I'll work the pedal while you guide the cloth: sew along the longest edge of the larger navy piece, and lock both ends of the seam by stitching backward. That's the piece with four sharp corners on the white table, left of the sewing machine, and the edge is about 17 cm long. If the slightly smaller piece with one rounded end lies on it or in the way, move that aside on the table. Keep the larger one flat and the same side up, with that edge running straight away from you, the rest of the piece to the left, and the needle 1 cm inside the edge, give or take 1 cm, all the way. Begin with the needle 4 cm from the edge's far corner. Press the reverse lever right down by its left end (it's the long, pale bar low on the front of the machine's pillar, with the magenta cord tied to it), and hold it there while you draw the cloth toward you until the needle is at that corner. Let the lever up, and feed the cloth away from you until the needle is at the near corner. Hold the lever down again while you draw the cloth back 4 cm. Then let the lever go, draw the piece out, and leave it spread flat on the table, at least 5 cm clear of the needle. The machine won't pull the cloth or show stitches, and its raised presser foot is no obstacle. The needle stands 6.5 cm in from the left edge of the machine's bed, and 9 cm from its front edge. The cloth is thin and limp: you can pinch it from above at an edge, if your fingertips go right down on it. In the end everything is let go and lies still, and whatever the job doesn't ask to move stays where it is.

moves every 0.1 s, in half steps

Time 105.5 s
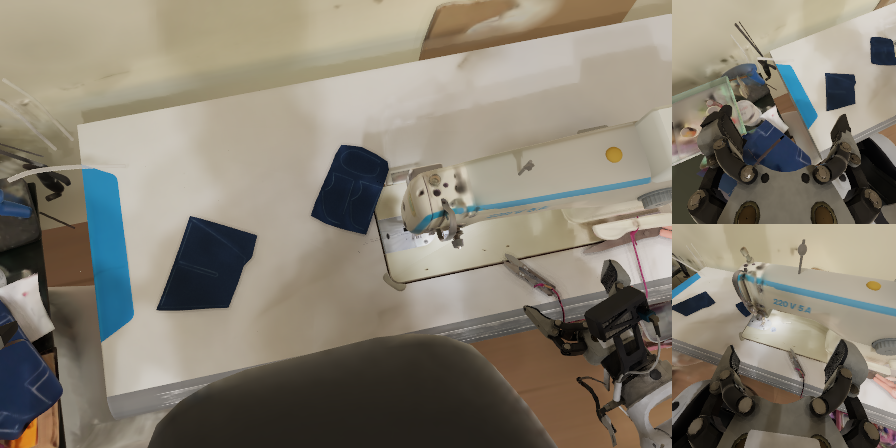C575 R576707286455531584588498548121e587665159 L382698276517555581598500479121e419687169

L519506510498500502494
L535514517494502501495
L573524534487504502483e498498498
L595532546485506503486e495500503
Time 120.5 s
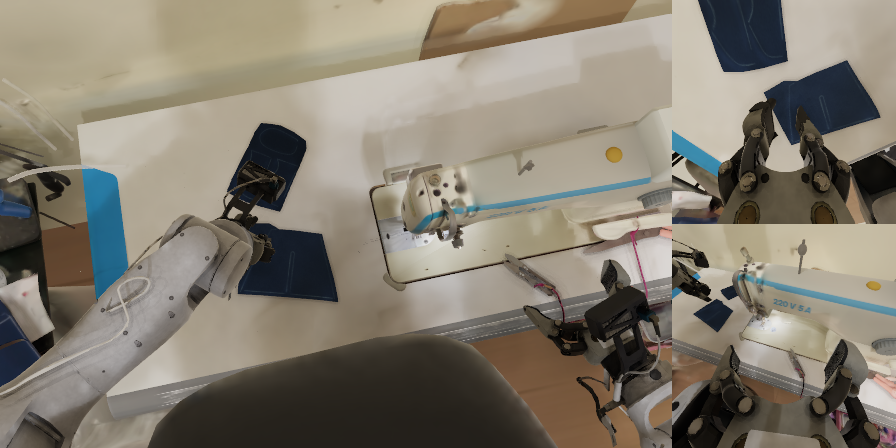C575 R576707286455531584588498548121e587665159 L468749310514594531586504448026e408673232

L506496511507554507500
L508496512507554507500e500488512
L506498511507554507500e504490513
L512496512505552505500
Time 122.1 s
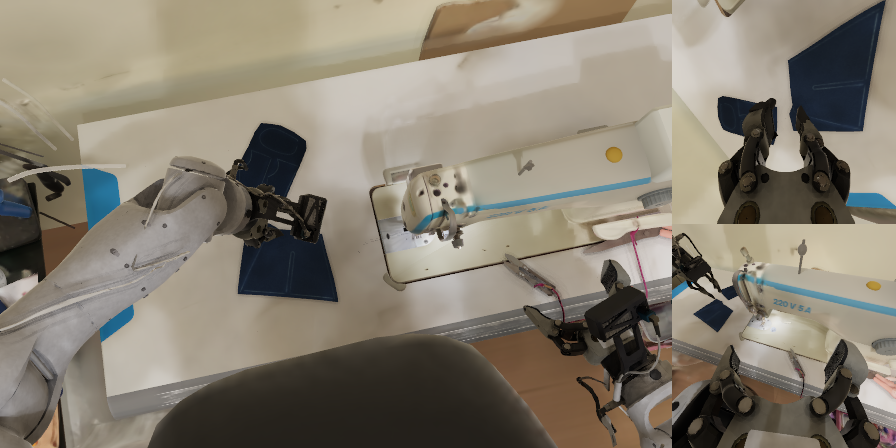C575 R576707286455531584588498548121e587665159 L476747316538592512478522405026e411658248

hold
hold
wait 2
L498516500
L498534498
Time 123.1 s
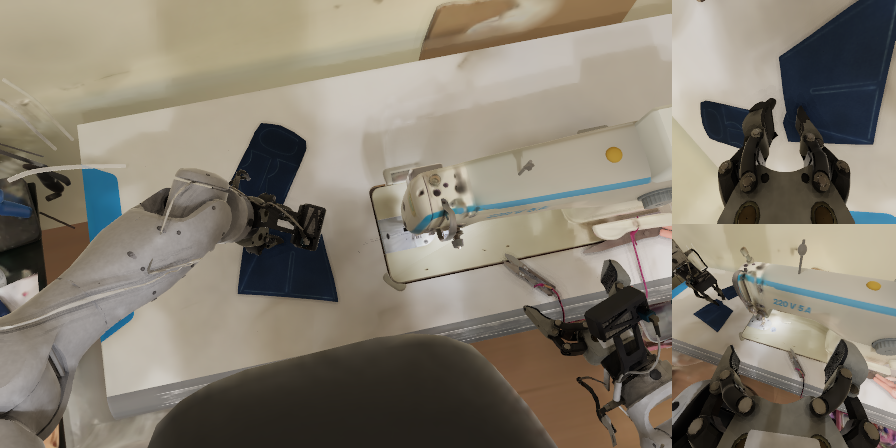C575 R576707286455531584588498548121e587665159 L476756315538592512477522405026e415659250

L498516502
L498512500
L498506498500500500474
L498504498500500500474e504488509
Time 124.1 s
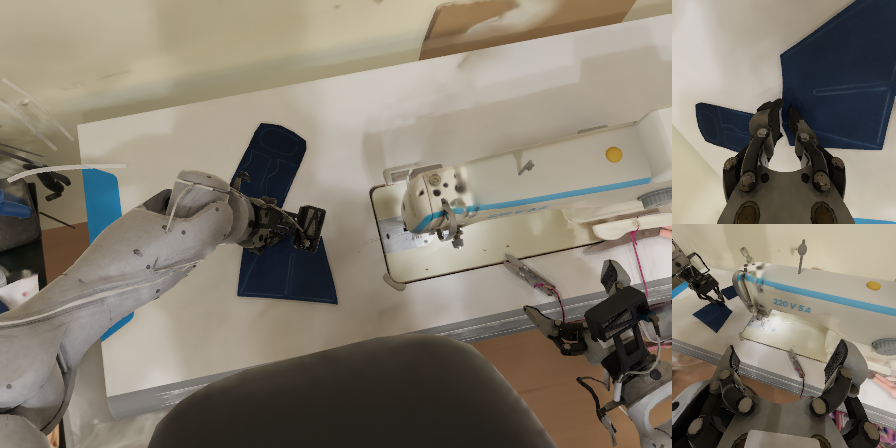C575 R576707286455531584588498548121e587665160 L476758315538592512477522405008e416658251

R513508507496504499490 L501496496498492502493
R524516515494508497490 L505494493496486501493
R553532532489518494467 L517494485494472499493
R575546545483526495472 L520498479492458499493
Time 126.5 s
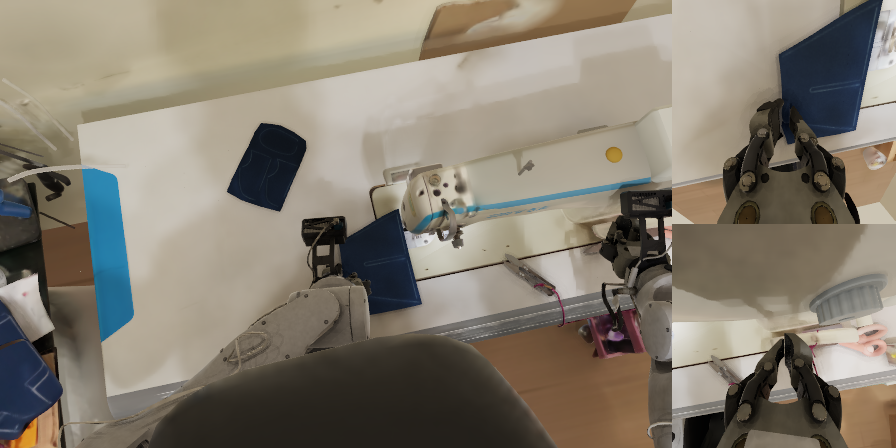C575 R612740313498568574600500503000e599687190 L506757294510594534599487507008e436691224

L549500511
L531500508e548510485
L511502504e530512479
L509504494
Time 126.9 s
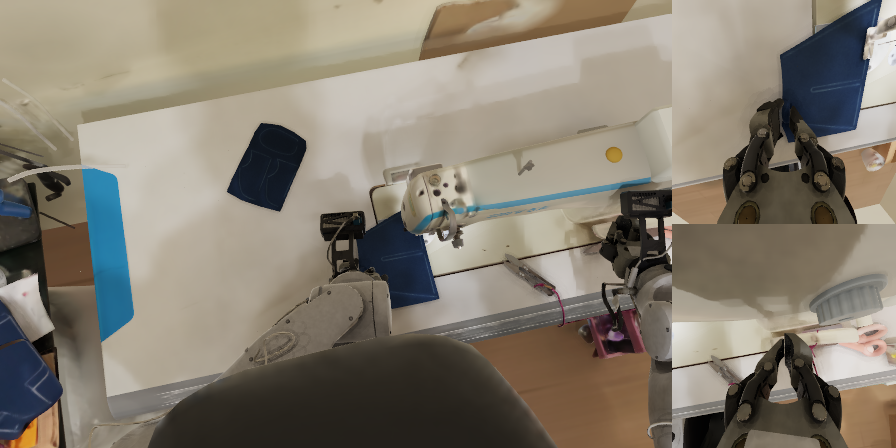C575 R612740313498568574600500503000e599687190 L512757295510593535599487507008e444692223

hold
hold
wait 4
R499518504 L501500494
R497536506 L501500492500502500493
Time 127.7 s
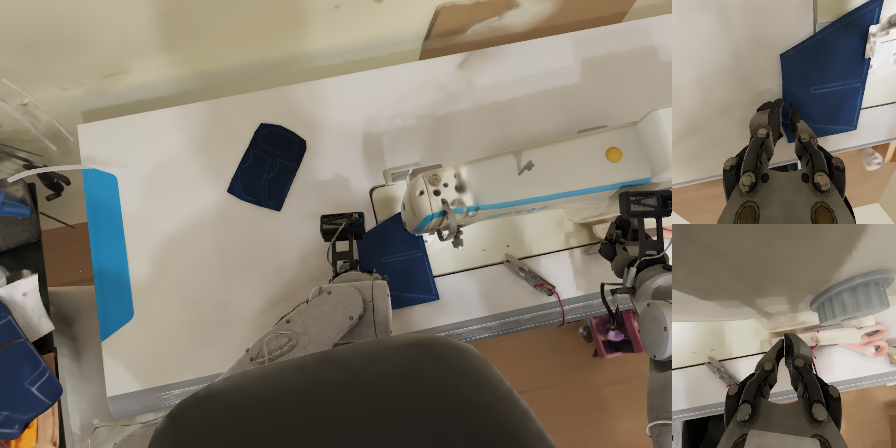C575 R612742313498568574600500502000e599687191 L512757295510593534599487507008e445692222

R497542504 L501500494
R498542502 Le517510475
R499534496 Le524512468
R498524491 L503500496
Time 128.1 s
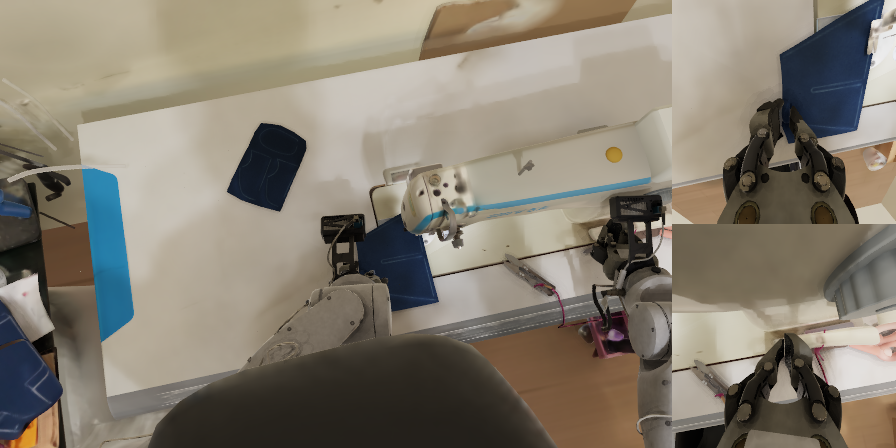C575 R612749314498567574600500503000e598688192 L512757294510594534599487506008e447693219

R498518487
R499518486
R501514486 Le518506479
R500514488 Le518506479
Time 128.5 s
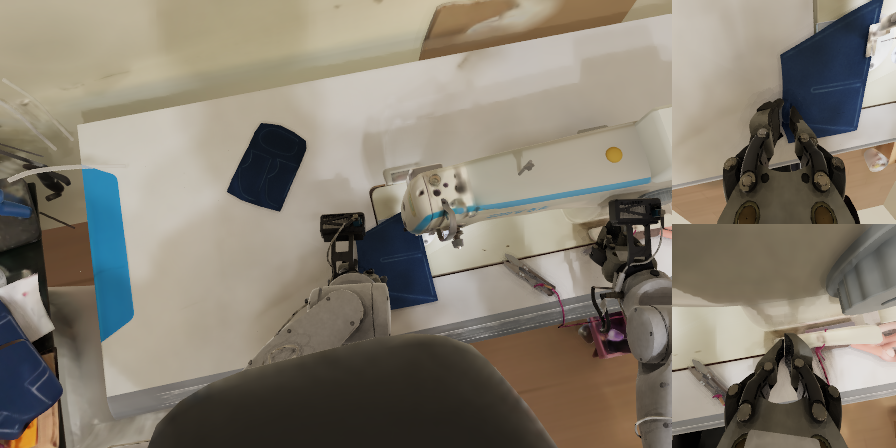C575 R612749314498566575600500503000e598688192 L511757295510593535599487506008e448694218

R500514488 L505502495
R500514488 L500500500
R500514488
R500514488
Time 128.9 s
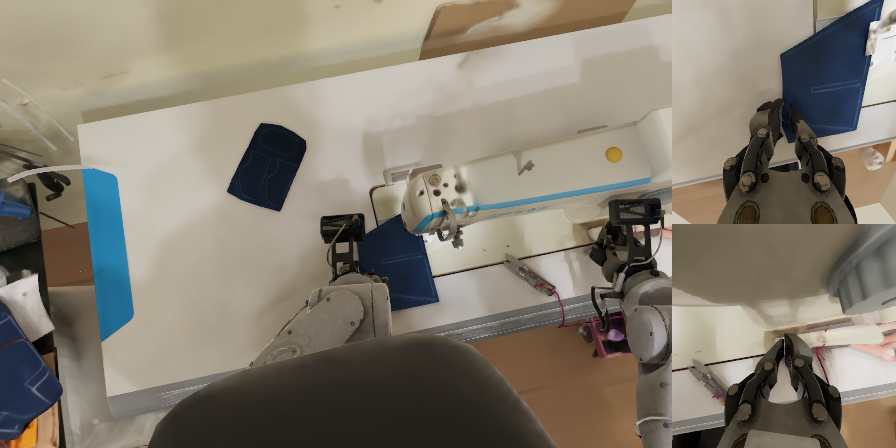C575 R612749314498566575600500503000e598688192 L512757294510593534599487506008e449694217

R500514488
R500514488
R500514488
R500514488
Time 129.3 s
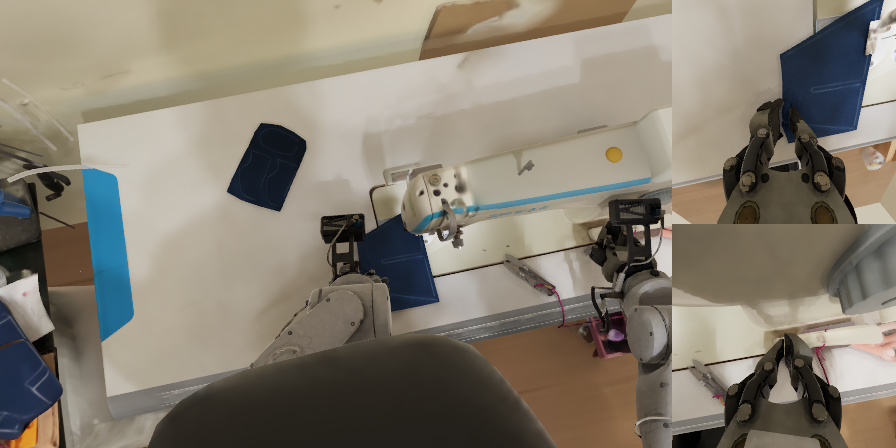C575 R612749314498566575600500503000e598688192 L512757294510593534599487506008e449694216

R500514488
R500514488
R500514488
R500512490 L502500490
R500508492 L503500482
R500510492 L506500467
R500508492 L507502454e516512446
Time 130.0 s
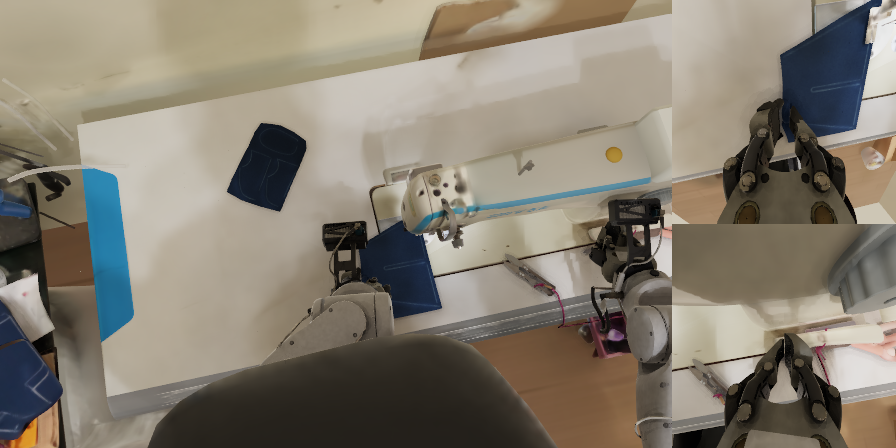C575 R612750313498567575600500503000e598688192 L513757290510593535599487506008e449695213

R499508494 L508502459e525512442
R499508494 L511502465
R499508494 L505500485
R499508494 L501500496
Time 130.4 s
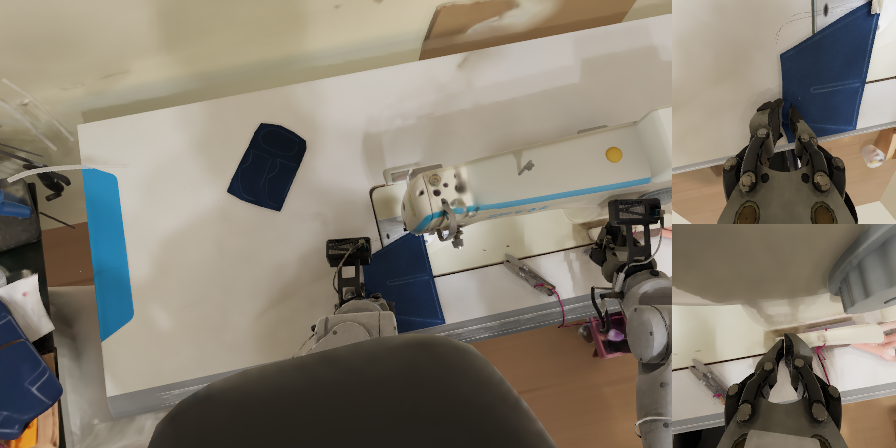C575 R612750313498567574600500503000e598688192 L514757285510593534599487506008e452696206

R498484498
R497462504
R500442508 Le520502479
R503440505 Le525502474
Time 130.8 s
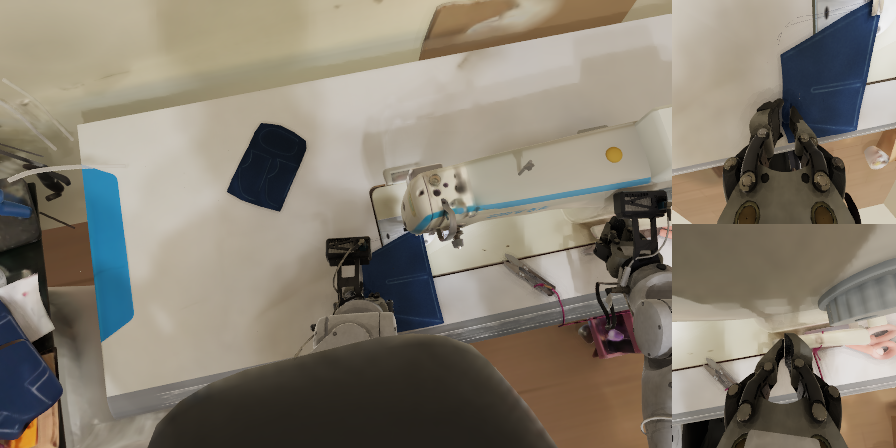C575 R611743314498568573600501503000e599688192 L514757285510593535599487506008e454696205

R502464500 L501500506
R502488498 L493500525
L486500550
L485500566
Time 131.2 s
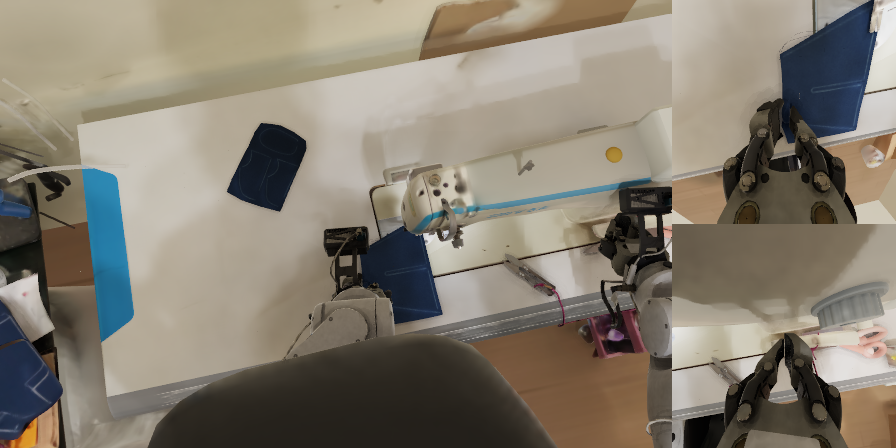C575 R612740314498568574600500503000e599687191 L513757291511594534599487506008e455696209

L482498576
L482500574
L482500572
L485500570
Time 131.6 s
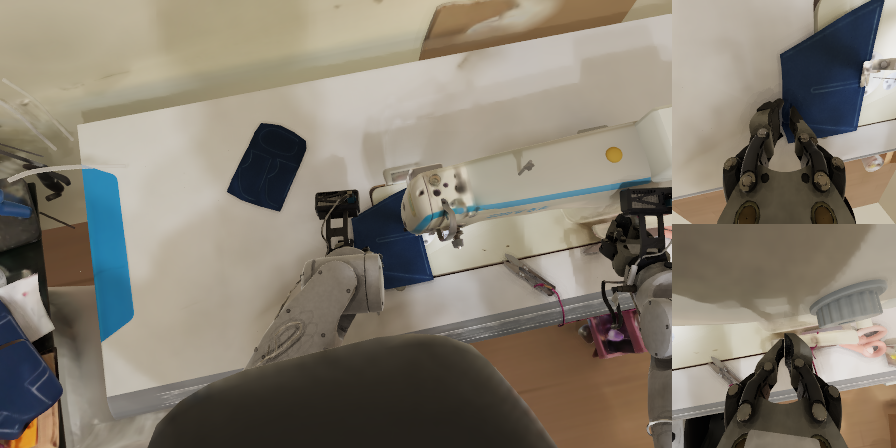C575 R612740314498568573600500502000e599687191 L510757304510594534599487507008e457693218

L487500571
L487500571
L487500571
L485500568
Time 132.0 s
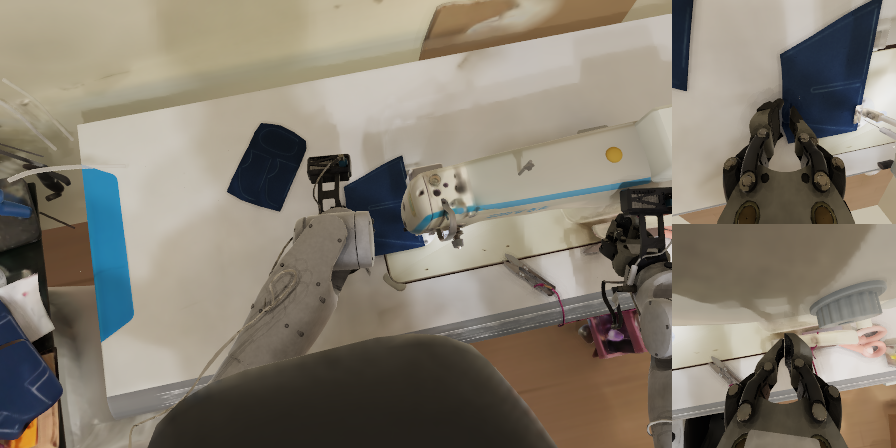C575 R612740314498568574600500503000e599687191 L506757320510593534599487507008e460686230

L490500551e503466551
L495502536e499472538
R500522500 L497504516
R500544500 L502504500
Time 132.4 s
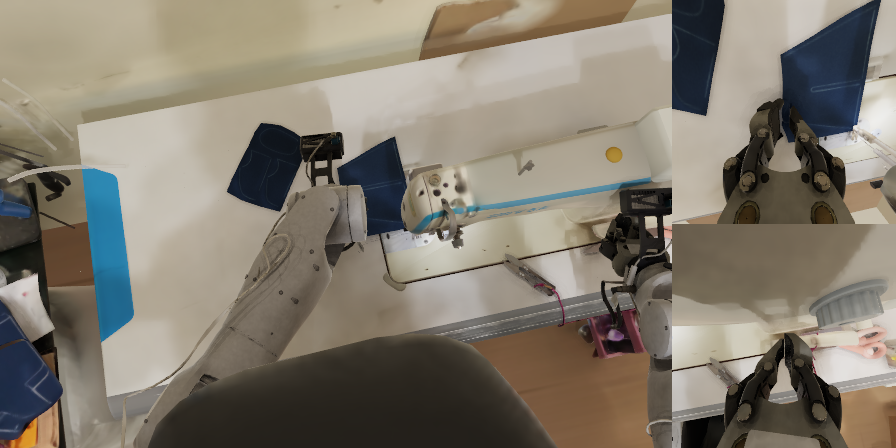C575 R612742314498567574600500503000e599687191 L504756327509593535599487508008e460682238

R498554498 L509504494
R496548499 L509506494
R496532497 L509506494
R497520493 L509504494e491498504
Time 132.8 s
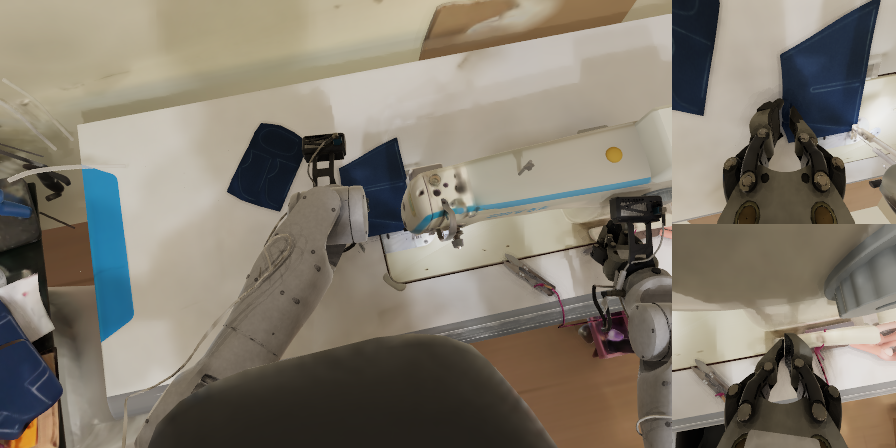C575 R612749314498567574600500502000e598688192 L505757327510593534599486507008e460682238

R500514492 L505504495e487498506
R500516490 L496502501
R500514492 L502500490
R499510494 L506500479
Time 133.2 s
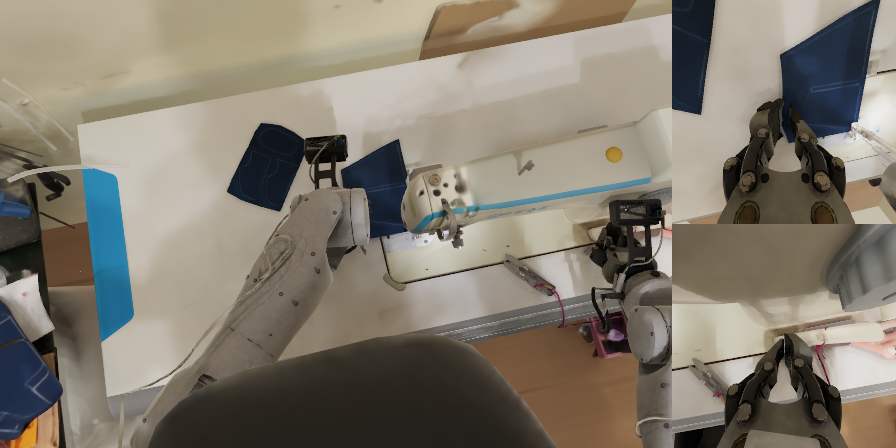C575 R612750313498567574600500503000e598688192 L505756326510593535599487506008e458682237

R499508496 L507504461
R499508496 L510504449
R499508496 L513506454
R499508496 L511504463
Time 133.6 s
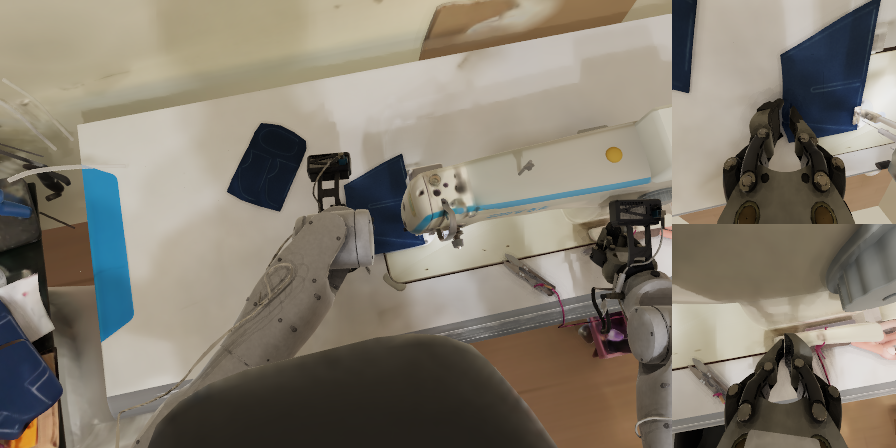C575 R612750313498567574600500503000e598688192 L507757319510593535599487507008e456686232

R499508496 L506504479e480504496
R499508496 L504504489e485500505
R498484502
R497460507 L503502496
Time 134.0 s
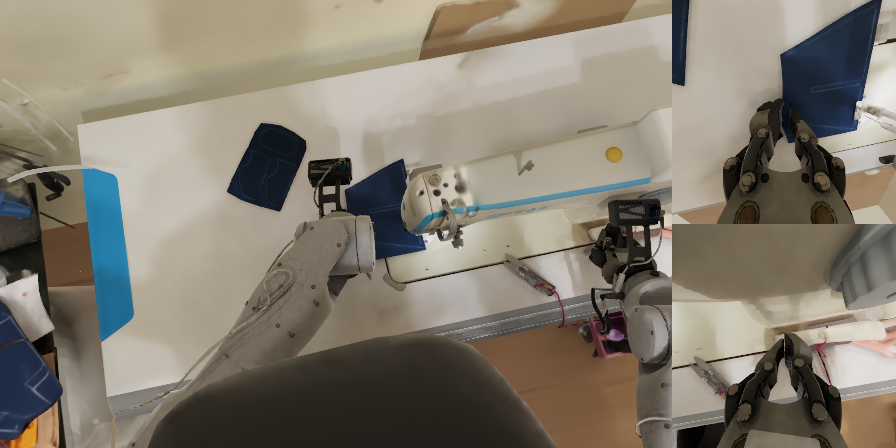C575 R612748313498568573600501503000e598688192 L507757317510593534599487507008e454687231

R498442510 L503502494
R503440507 L503502494
R505446493 L485500493
R507446485 L467500492
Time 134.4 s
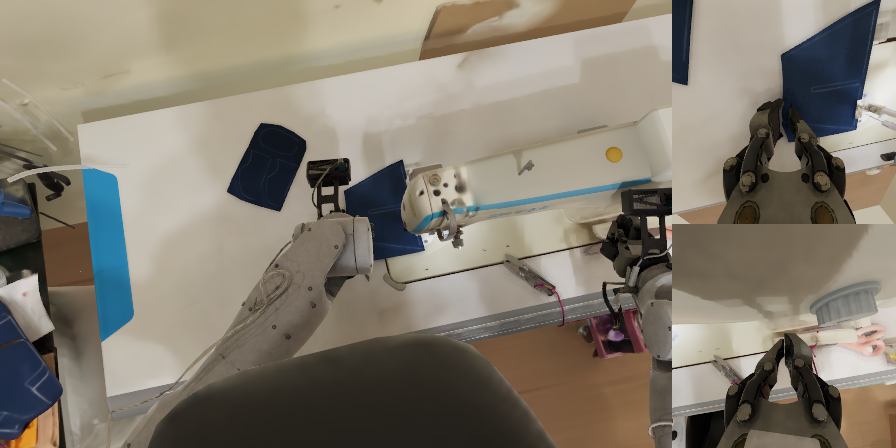C575 R612737313498568573600501503000e599686190 L505756317510593535599487506008e452688231

R508454471 L441504481
R509460463 L428504472
R510472459 L426504470
R509478463 L435504469
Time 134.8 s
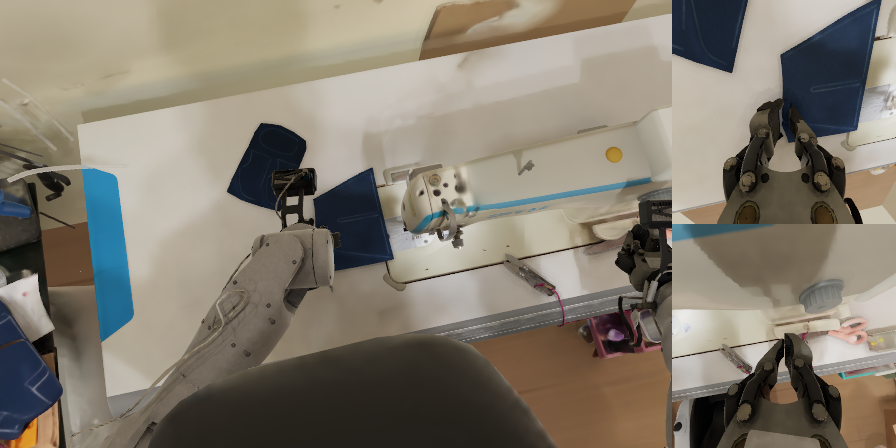C575 R613730306498568574600500503000e599683183 L491757312510593535599487506008e441691225

R507488473 L454502475
R505492483 L469502482
R501496492 L490500490498500500520
L497502493498500500520
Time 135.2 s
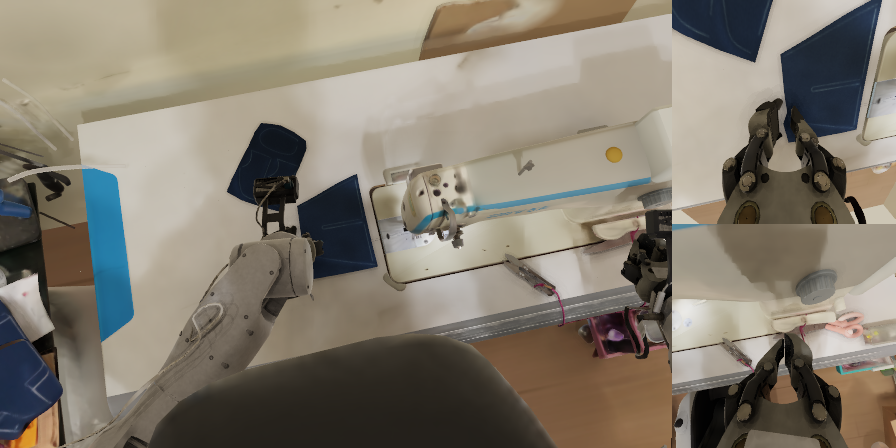C575 R614729303498568574600500502000e598681180 L486757309510593534599487506017e436692222

L503502496500500498515e505504493
L503500496e505504493
L505502495
L505500497
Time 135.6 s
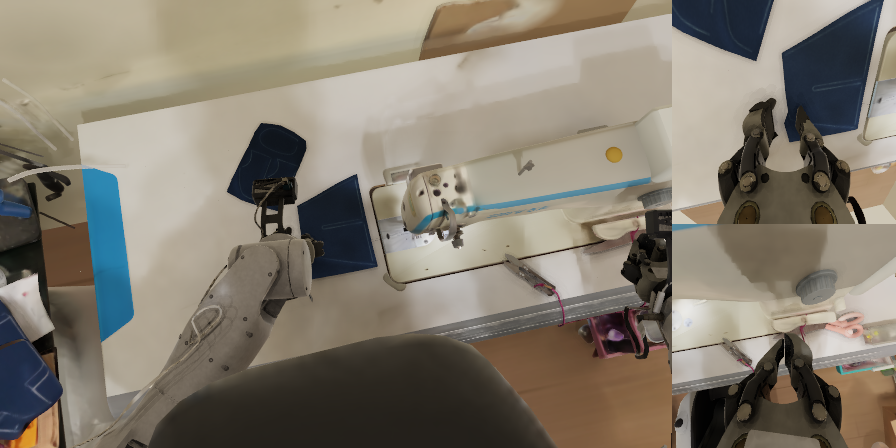C575 R614729303498568574600500503000e598681180 L485757309510593535599487507026e436692221

hold
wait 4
R500500500500500500540 L498478500500500500510
R500500500500500500540 L494456499500502500510
R500500500500500500540 L476434489502512502533
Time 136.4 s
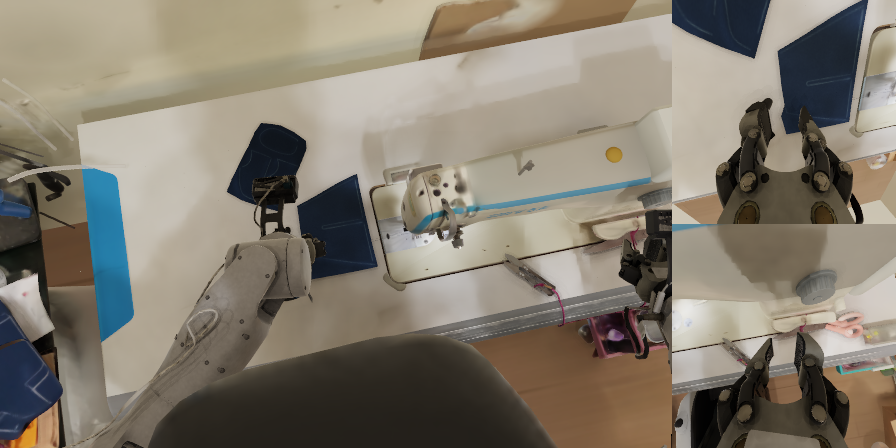C575 R614729303498568574600500503036e598681180 L486751308512594533599486505040e434692221

R500500500500500500540 L460424476502522502528
R500500500500500500530 L463442481502520502527
R500500500500500500516 L472462487502512500513
L487482493500506500507
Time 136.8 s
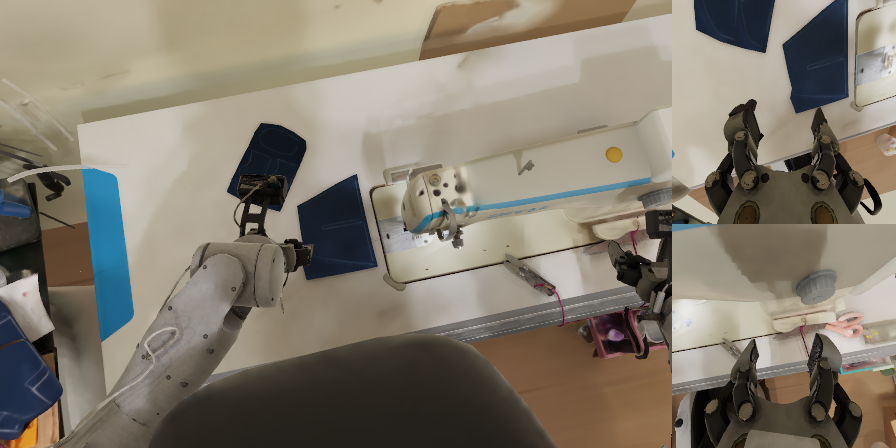C575 R614729303498568574600500503072e598681180 L480741304515593533599487493071e425690219

L492496499e483492505
L496502499e489494506
L493502503
L496502501
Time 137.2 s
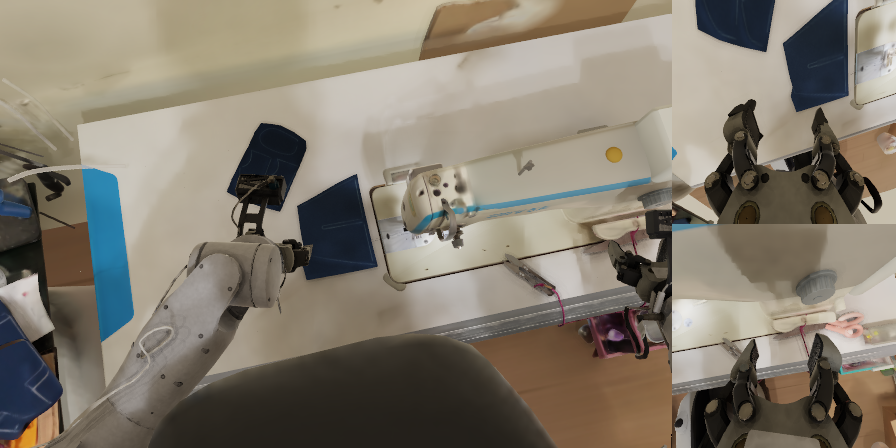C575 R614729303498568574600500503072e598681180 L480740303515593532599486492072e423689220

L496502501
L496500501
hold
hold
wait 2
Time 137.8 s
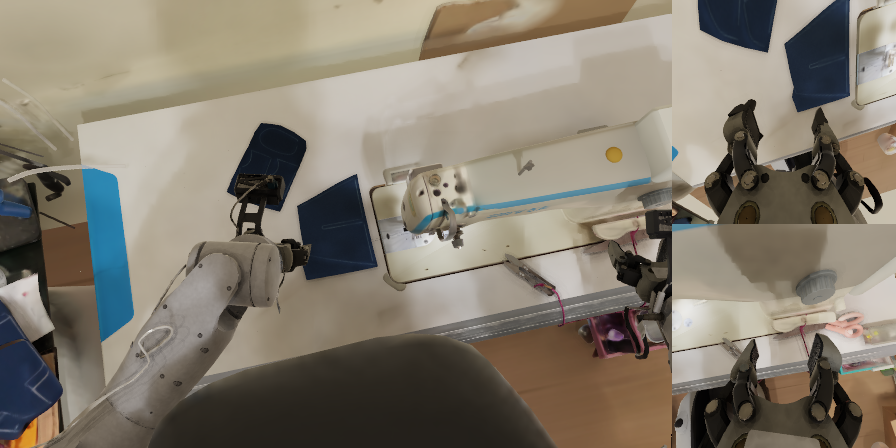C575 R614729303498568574600500503072e598681180 L479740304515593532599487492072e423689220

hold
hold
hold
hold
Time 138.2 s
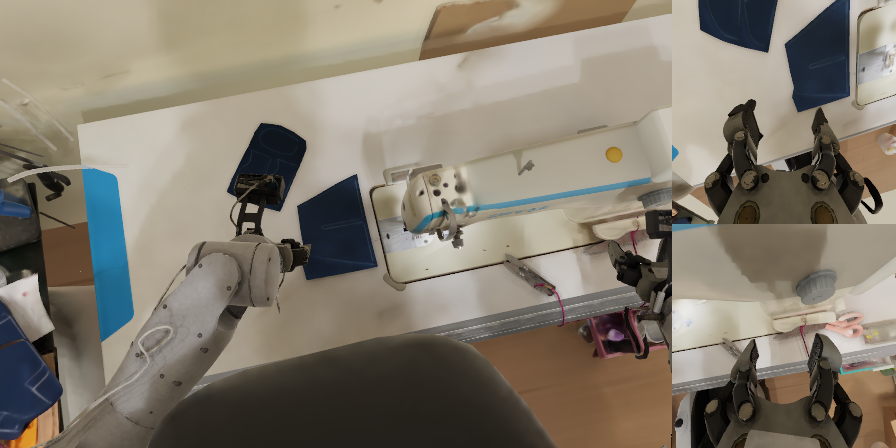C575 R614729303498568574600500503072e598681180 L479740304515593532599487492072e423689220

hold
hold
hold
hold
